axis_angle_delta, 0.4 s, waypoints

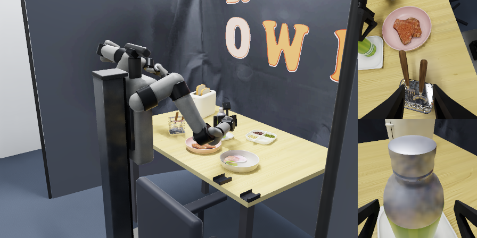R 601 31 115, 42 88 -24, 90 -43 -1, 88. L 396 234 248, -2 -67 -74, -98 16 -12, 33. Base. Camera -733 -1448 843, 54 77 -34, 82 -57 0

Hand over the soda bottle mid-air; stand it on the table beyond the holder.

right position: 0.7 1.6 0.0; rotation: -0.04 0.69 -0.72 0.2; gripper: 4.8
left position: 0.0 0.0 0.0; rotation: -0.44 0.01 -0.90 0.1; gripper: 3.4
base: 0.0 0.0 0.0
